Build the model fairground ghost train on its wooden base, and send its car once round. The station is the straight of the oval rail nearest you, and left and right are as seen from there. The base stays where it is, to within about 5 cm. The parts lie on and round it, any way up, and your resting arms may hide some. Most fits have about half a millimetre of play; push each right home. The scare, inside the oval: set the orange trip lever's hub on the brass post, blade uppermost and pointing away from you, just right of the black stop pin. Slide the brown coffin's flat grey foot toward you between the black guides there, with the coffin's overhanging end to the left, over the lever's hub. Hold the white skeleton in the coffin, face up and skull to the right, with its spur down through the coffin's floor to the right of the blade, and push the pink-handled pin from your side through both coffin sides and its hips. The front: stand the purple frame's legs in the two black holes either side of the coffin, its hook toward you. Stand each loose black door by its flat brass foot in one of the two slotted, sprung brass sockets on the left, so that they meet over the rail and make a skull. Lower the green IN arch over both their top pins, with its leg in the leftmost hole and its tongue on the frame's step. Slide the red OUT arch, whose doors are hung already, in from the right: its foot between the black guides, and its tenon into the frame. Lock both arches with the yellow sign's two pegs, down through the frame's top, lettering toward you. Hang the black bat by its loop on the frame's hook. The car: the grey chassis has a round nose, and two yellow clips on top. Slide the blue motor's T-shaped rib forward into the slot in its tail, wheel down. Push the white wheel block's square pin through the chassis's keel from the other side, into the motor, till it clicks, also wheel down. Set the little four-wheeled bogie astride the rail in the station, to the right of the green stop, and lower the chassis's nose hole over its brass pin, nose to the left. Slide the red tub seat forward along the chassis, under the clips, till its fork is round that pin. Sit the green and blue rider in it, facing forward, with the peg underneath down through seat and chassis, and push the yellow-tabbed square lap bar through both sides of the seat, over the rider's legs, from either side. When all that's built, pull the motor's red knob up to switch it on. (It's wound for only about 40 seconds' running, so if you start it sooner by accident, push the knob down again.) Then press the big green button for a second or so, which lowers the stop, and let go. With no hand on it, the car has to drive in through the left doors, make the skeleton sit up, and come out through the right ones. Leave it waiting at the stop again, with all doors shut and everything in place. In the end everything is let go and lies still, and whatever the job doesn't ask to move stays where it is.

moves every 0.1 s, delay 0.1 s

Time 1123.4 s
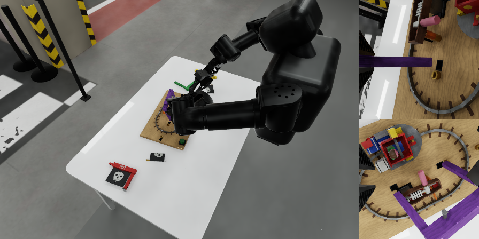C550 R519730492450586489435471571019e620647529 L484734462433567532470514406014e508642376

L508504506495503517490
L505504503497502510490e510515511
L502506501499500504490e506514500
L499506500500499502490
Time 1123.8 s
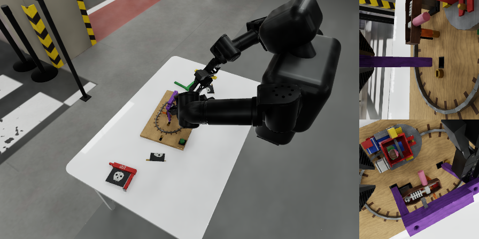C550 R519730492450586489435471571019e620647529 L486736463422555530465502406014e512648385

L501507502
L502507502500500502490
L502507501500500503490
L501504500e504509497
